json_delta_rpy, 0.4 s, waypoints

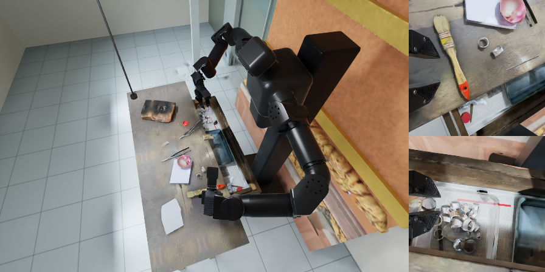R 235 -319 -5, -19 5 -98, 95 26 -17, 21. L 338 361 97, -11 -41 -91, -97 26 0, 37. Camera 433 690 1074, -11 -57 -82, -98 19 0

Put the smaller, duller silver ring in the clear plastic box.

{"right": {"position": {"x": -5.9, "y": 1.1, "z": -50.0}, "rotation": {"roll": 0.2, "pitch": 0.4, "yaw": 0.0}, "grip": 0.02}, "left": {"position": {"x": -0.6, "y": 0.1, "z": -0.3}, "rotation": {"roll": 0.0, "pitch": 0.1, "yaw": 0.1}, "grip": 0.37}}
